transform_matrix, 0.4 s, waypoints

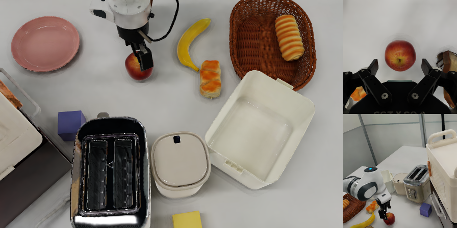R 548 -9 88, 0 0 -100, -87 -49 0, 89. Camera 1043 77 839, -40 1 -92, -3 100 3
matrix: 0.491 -0.871 -0.004 0.548 -0.871 -0.491 0.004 -0.009 -0.006 0.001 -1.000 0.088; gripper: 0.089

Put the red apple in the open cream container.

matrix: 0.489 -0.872 -0.006 0.546 -0.872 -0.489 -0.002 -0.008 -0.001 0.006 -1.000 0.020
